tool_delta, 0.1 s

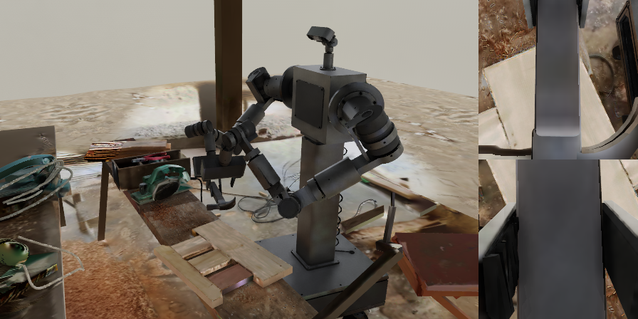R -99 758 1651, 13 86 -48, -97 1 -26, 31. L -81 689 1582, -14 82 55, 97 -1 26, 96. Camera 935, 0 34 94, 100 0 0

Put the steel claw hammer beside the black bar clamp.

R500500500500500500469 L500500500500500500493
